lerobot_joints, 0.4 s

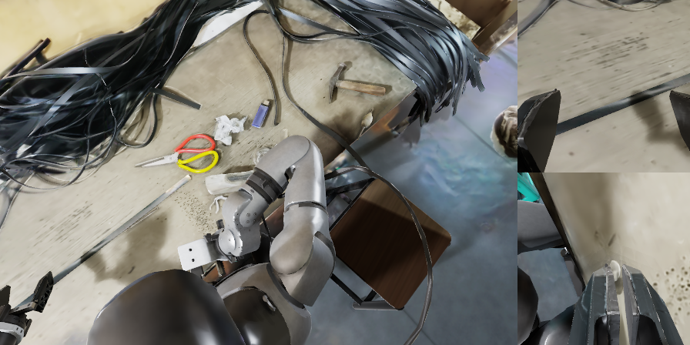R joints -62 -50 75 -50 101 49 -51, 129 -14 20, 18 45 -87, 94 -34 1, 7. L joints -19 51 32 -24 6 81 -74, 290 276 116, 71 -34 -62, -36 -93 9, 80. Camera 49 -93 711, 22 -18 -96, -63 -77 0
{"right_j1.pos": -62.0, "right_j2.pos": -49.9, "right_j3.pos": 75.1, "right_j4.pos": -49.8, "right_j5.pos": 100.7, "right_j6.pos": 49.3, "right_j7.pos": -50.7, "right_grip.pos": 8, "left_j1.pos": -19.1, "left_j2.pos": 51.2, "left_j3.pos": 31.8, "left_j4.pos": -23.7, "left_j5.pos": 5.5, "left_j6.pos": 80.6, "left_j7.pos": -74.2, "left_grip.pos": 100}

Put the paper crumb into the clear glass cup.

{"right_j1.pos": -76.5, "right_j2.pos": -54.1, "right_j3.pos": 80.0, "right_j4.pos": -55.0, "right_j5.pos": 112.4, "right_j6.pos": 40.3, "right_j7.pos": -51.9, "right_grip.pos": 0, "left_j1.pos": -19.1, "left_j2.pos": 51.2, "left_j3.pos": 31.8, "left_j4.pos": -23.7, "left_j5.pos": 5.5, "left_j6.pos": 80.6, "left_j7.pos": -74.2, "left_grip.pos": 100}
